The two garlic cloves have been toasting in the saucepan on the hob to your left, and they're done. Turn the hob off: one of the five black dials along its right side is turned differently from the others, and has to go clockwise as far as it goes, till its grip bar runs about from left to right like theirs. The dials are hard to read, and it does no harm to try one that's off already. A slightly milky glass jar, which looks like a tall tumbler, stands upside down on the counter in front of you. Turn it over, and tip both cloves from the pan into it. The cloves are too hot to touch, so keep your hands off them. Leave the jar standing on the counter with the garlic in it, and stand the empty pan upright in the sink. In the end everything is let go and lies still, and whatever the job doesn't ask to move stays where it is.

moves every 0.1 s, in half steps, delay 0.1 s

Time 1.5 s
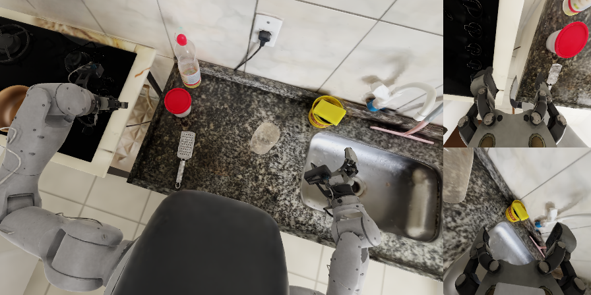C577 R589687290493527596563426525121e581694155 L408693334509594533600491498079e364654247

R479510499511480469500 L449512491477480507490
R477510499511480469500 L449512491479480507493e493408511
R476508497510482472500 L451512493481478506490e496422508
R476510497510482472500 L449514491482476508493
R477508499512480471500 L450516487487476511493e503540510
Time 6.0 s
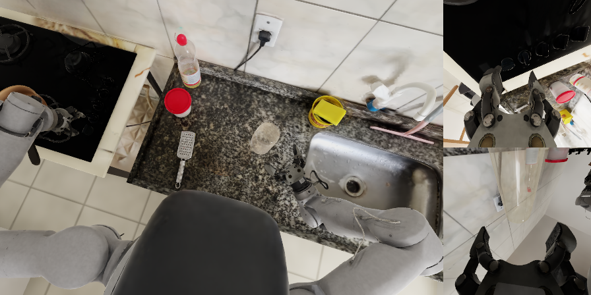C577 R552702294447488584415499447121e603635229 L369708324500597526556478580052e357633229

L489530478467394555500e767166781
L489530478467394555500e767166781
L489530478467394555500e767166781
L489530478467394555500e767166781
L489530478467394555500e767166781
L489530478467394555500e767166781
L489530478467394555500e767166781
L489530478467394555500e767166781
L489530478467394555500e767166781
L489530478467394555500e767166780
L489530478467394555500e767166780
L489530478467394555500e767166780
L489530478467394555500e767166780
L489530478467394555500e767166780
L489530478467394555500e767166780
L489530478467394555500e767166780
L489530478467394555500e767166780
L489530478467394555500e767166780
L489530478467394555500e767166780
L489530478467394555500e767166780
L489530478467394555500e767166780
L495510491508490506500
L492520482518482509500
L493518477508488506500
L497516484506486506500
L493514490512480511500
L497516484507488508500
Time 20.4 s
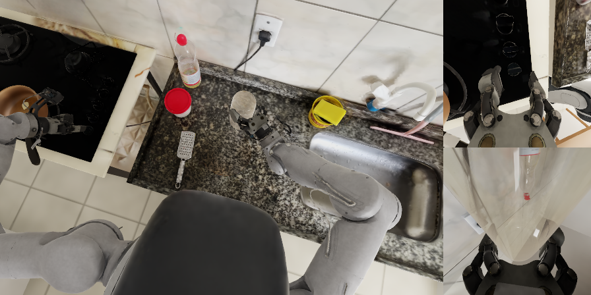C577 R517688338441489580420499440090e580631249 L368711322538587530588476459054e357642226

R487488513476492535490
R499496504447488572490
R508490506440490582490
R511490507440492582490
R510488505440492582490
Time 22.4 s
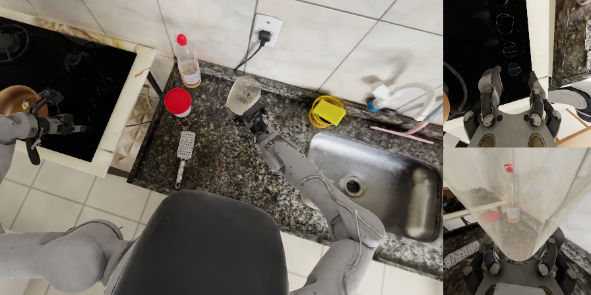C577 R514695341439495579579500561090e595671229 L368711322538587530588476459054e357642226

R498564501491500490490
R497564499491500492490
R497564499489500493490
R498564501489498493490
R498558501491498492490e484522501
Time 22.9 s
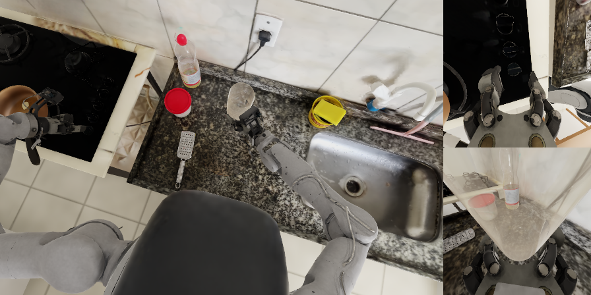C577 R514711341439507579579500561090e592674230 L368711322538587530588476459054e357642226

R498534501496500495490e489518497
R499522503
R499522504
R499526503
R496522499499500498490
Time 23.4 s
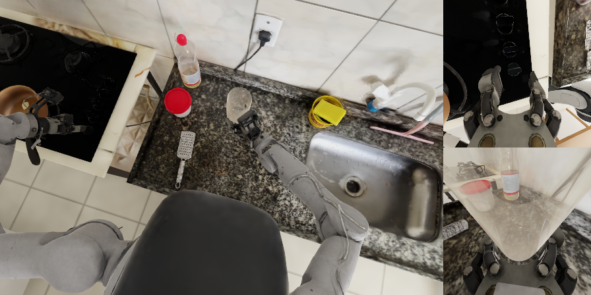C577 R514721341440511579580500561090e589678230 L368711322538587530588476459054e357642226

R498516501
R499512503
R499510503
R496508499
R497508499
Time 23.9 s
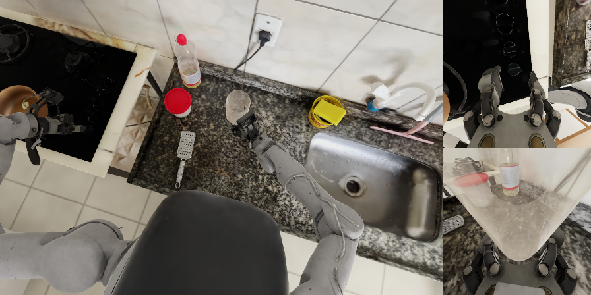C577 R514726341440513579580500560090e587680230 L368711322538587530588476459054e357642226

R498508501
R498506501
hold
R498496501
R499494503
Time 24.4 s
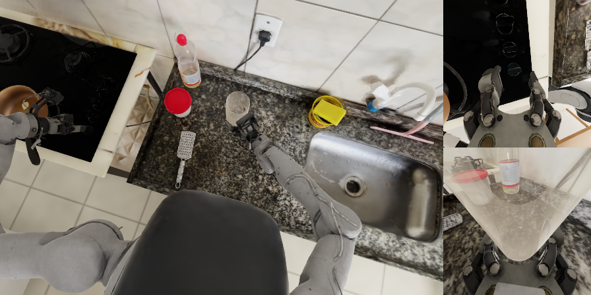C577 R514728341440513579580500560090e586680231 L368711322538587530588476459054e357642226

R499494503
R501494502
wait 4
R500504500
R500510500
R500512500
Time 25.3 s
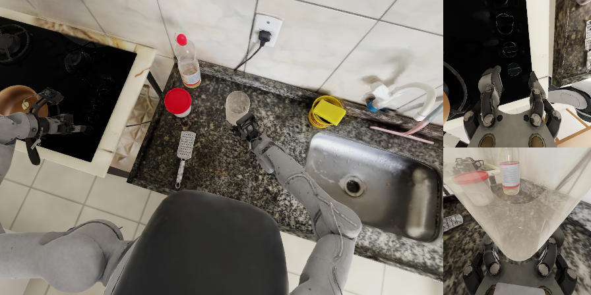C577 R514728341440512579579499561090e586680231 L368711322538587530588476459054e357642226

R497514499
R497514499
R499516498497498499490
R499520496
R501524497
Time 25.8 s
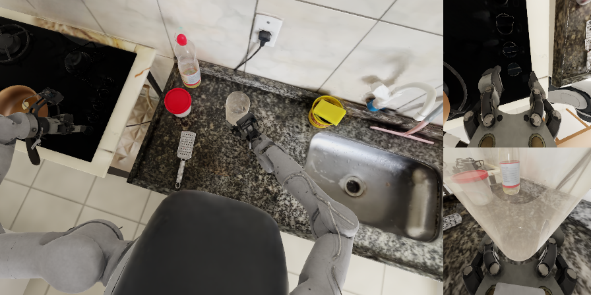C577 R514729341439511579579500561090e585681231 L368711322538587530588476459054e357642226

R501526496
R500500500500500500490
R500500500
hold
hold
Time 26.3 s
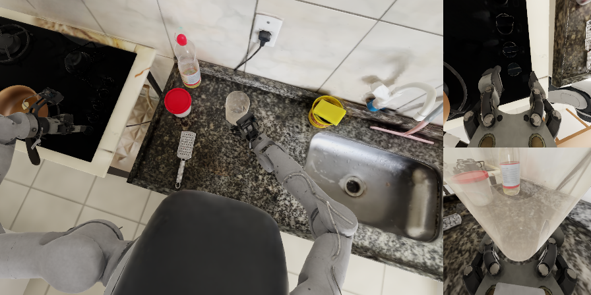C577 R513729342439510578579499562090e584681232 L368711322538587530588476459054e357642226

R500502500500500500532
R500502500500500500532
R500504500500500500526
R502506499499500498508
R501506497
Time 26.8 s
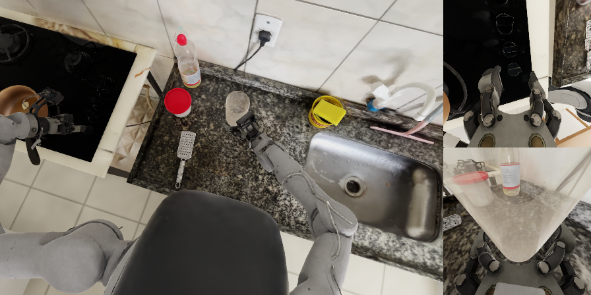C577 R513728342439510578579499562120e585681231 L368711322538587530588476459054e357642225

R499504498
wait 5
R520496477 L497486499504492505500
R537488452498502501500 L497472499508484512500
R547488445 L501466497510484511500
R548486447496502499500 L501464497510484511500
R551484450496504499500 L499464496509482514500e507532462
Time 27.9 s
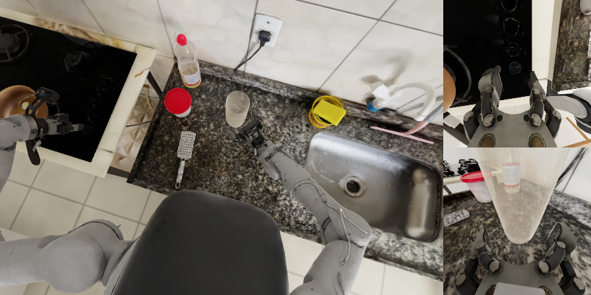C577 R519726333439511579579500561120e593679224 L367706322527588538594485468054e358644219

R550480454496506499500 L501464497511484513500e509538468
R554478459496510499494 L500462500513484508500
R559472462496512499494e541482438 L494462496511482509500
R558472464494512500500e535482440 L492466494509484510500
R560470470494514500491 L489468493513484506500e511532475
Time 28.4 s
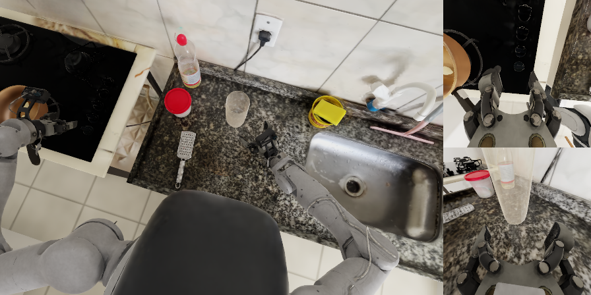C577 R532722322445516582583502555115e604673211 L366697321511586549599497484054e360650210

R563470473493516498492 L480468492514480504500e514540472
R562468476493518498495 L483468493513480502500
R562464476493518498491 L480468492513482502500
R562462476493518498492 L475468489515482501500
R564462477493518498495 L474470490515480501500
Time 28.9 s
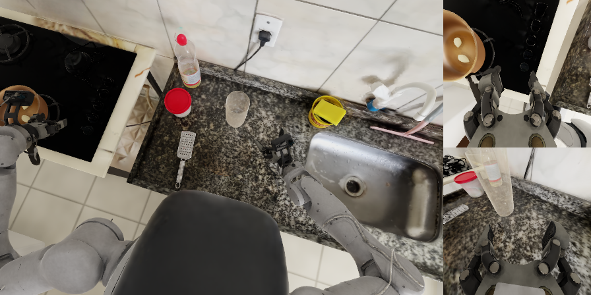C577 R547715315458523588591504542102e611666198 L360689318498580560600501501054e363656204

R564464477493518498491 L474474490515480501500e519536481
R564464477493518498492 L472476490515480501500e522542482
R562464478493518498495 L472480490515480500500
R562462478495518497491 L467488488513482502500
R564462477495520497492 L458496486514480504500
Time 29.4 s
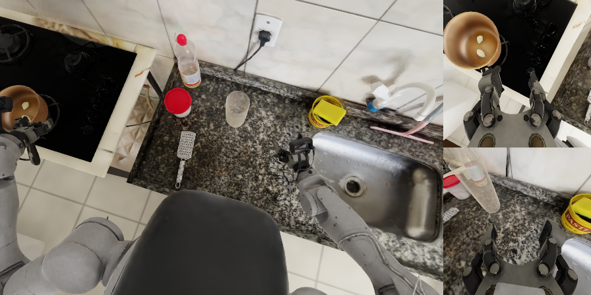C577 R563708308473531591596505527090e615657186 L353684315485572568598501520054e368664198

R564464477492520496495 L457500484514480504500e527538481
R562462476492518496491 L457508483514482504500e532542481
R564460477493518498492 L453514486516482503500
R562462478493518498495 L451518484514480504500
R562462478495518497491 L448520483513480502506
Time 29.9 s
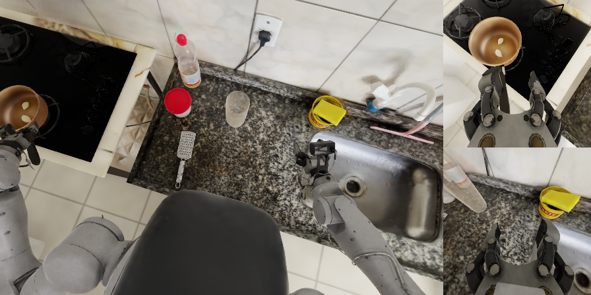C577 R578700302490539592599504510077e615649175 L340684312470561573593502537054e375671192

R562462478495518497492 L448522481514480504506
R558464479495518497495 L450522481512482505500
R538474488497512499500 L471518488506490500500
R529478491497508499492 L488508495
R530480488497508499492
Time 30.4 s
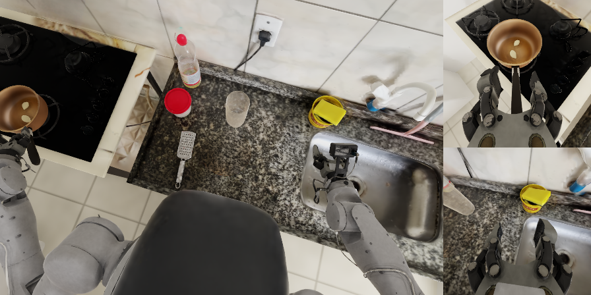C577 R591694296503544590600502496067e614644167 L330688308459554574587500549060e380676188

R529478491499508498495
R525484492497508499500
R519486494497506499500
R514486498
R512488498500504500500
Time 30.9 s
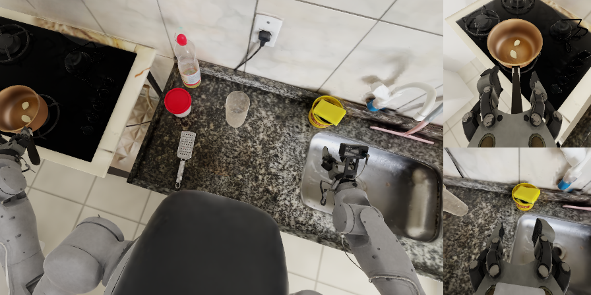C577 R597691294509546588599501490061e613642164 L330688308458554573587500549060e380676188

R510490499
R510490497500502500500
R510490497500504500500
R510490497
R504492501
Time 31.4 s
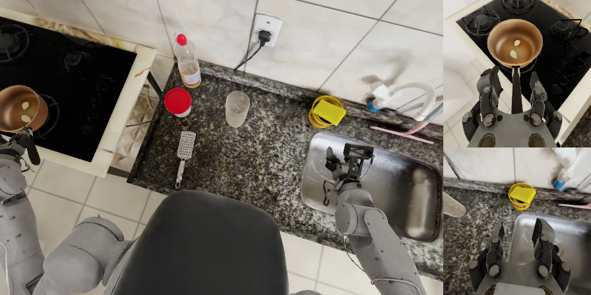C577 R600689293512547587599500487061e612642163 L329688308458554573587499550060e380676188

R501494502
R499496503
R501496502
R501496502
R499496503
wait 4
L498524501501498502500
L497544503
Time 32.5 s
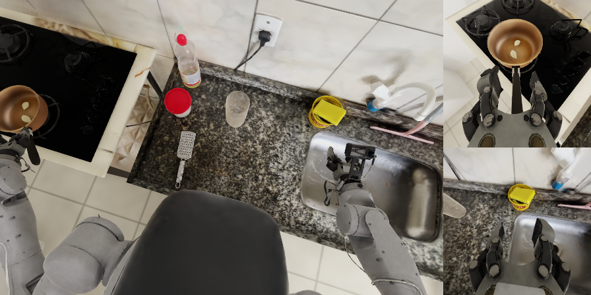C577 R600689293512547588599501487061e612641163 L329689308458553574587500550060e380676188

L499550498497496499500
L499538498
L500530500
L499528498
L502518499
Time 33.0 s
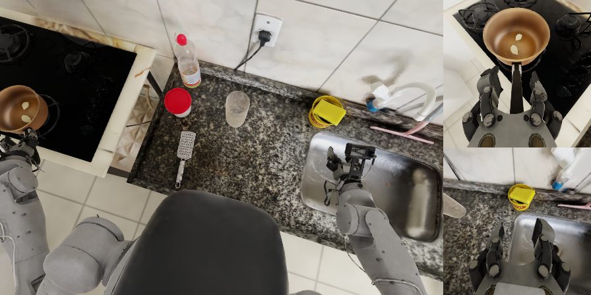C577 R600689293512547588599501487061e612641163 L329698309456553573586500552060e382678188

L501516497
L501514497
L501516497
L502514499
L500516500
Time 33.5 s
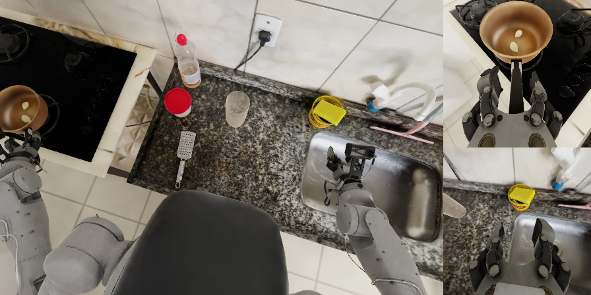C577 R600689293512547588599501487061e612641163 L329701308456553573586500552060e383679188

L499514498
L501510497
L502506499
L502504499
hold
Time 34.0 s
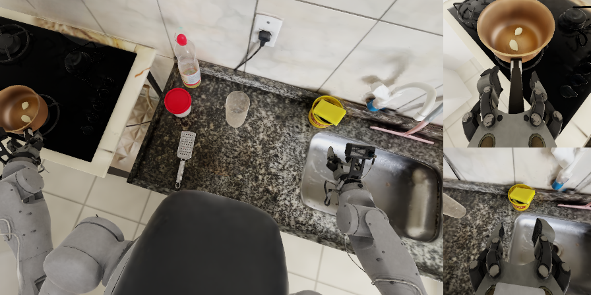C577 R600689293512547588599501487061e612641163 L329703309456553573586500552060e383679188

hold
L499502498498500501460
L499502498498500501460
L501502497500500500460
L502502499500500500472
L500500500500500500474
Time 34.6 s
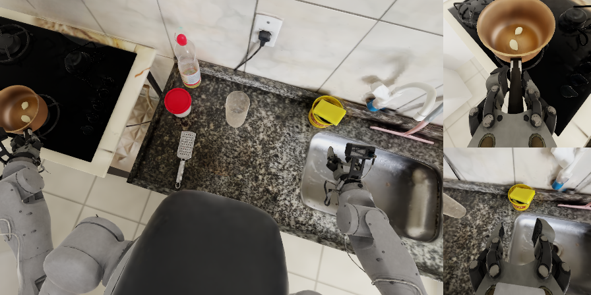C577 R600689293512547588599501487061e612641163 L329703308456553572586500552027e383679188

L500500500500500500474
L500500500500500500474
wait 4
L504454501500504500490
L509410503503508501490
L530384520506518504490
L550388530506524504490
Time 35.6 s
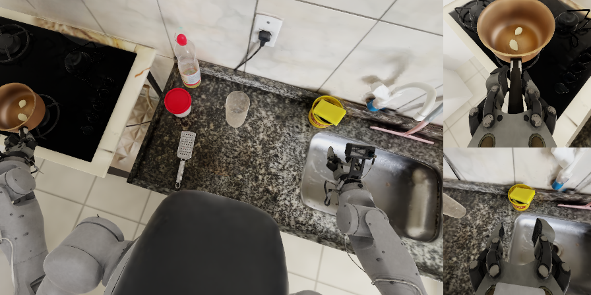C577 R600689293512547588599501487061e612641163 L331694308460555574588499548027e381677188

L565400533506528504490
L572404534505528503490
L583416530503530503490
L589424528504532505490e486506534
L583444522505530503490e494518533
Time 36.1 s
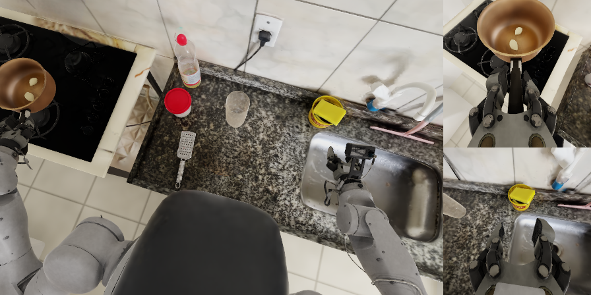C577 R600689293512547588599501487061e612641163 L350674315480554581597500524027e375673192

L573452518506524500490
L569462511504522501490
L545470511505516503490
L545474509505514503490e500516525
L559472508503520501490e498518532
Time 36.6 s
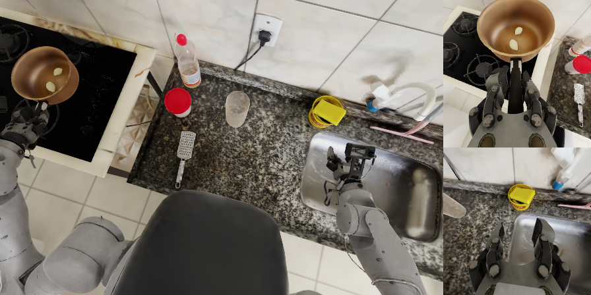C577 R600689293512547588599501487061e612641163 L366667318496554584600500505027e373674197

L576464513504524501490
L547472510504516501490
L549476509504516501490
L560472510504520501490
L575468510504524501490
